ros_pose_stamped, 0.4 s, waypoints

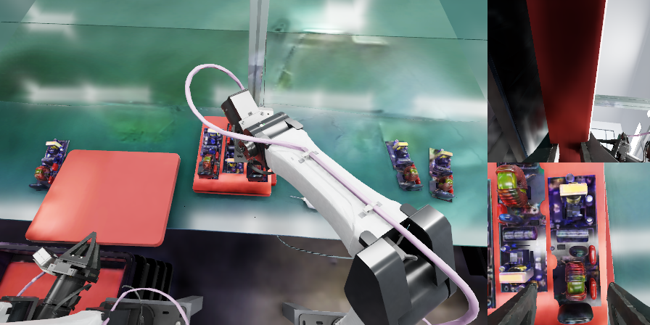R 396 -16 140, 42 -1 -91, -3 -100 0, 49. L 168 370 74, 98 -15 -14, 14 -1 99, 10. Camera 91 0 696, 44 2 -90, 5 -100 0
right_pose: {position: {x: 0.3958, y: -0.0162, z: 0.1398}, orientation: {x: 0.976, y: -0.013, z: 0.217, w: 0.002}}
right_gripper: {position: 0.0491}
left_pose: {position: {x: 0.1676, y: 0.3697, z: 0.0743}, orientation: {x: 0.568, y: 0.497, z: 0.425, w: 0.499}}
left_gripper: {position: 0.0103}

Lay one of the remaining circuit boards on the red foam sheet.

right_pose: {position: {x: 0.3956, y: -0.1765, z: 0.1619}, orientation: {x: 0.982, y: 0.009, z: 0.187, w: -0.003}}
right_gripper: {position: 0.0642}
left_pose: {position: {x: 0.1676, y: 0.3696, z: 0.0742}, orientation: {x: 0.568, y: 0.497, z: 0.424, w: 0.499}}
left_gripper: {position: 0.0000}
